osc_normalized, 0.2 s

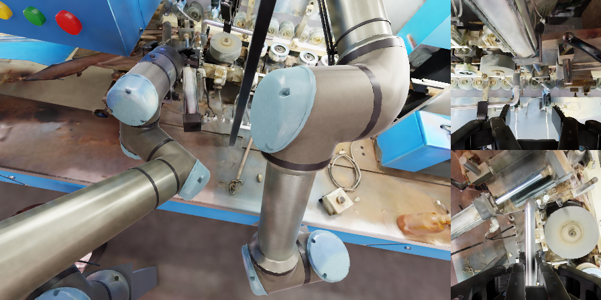R 676 -170 381, -9 8 -99, 83 -54 -12, 15. L 586 -14 388, 89 -32 -31, 34 94 0, 59. Camera 70 1 768, 42 -18 -89, -19 -98 10

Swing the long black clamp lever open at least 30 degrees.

[0.014, 0.048, -0.026, -0.010, -0.008, 0.023, 1.00, 0.000, 0.000, 0.000, 0.000, 0.000, 0.000, -0.36]
